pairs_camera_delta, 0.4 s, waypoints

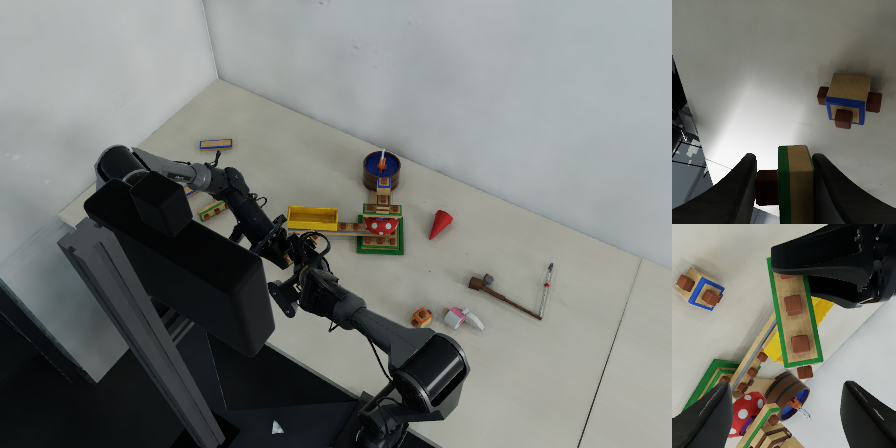R -54 76 1165, -10 -19 98, -51 -83 -22, 57. L -118 82 1276, 57 78 26, 34 -51 79, 27. Camera 1176, -1 -61 -79

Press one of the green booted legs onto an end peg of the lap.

R: position x=-15 y=+4 z=+25 rotation rx=-0.3 ry=+1.1 rz=-7.9 grip=+1 | L: position x=-2 y=+6 z=+4 rotation rx=-1.2 ry=-1.3 rz=+0.3 grip=-27
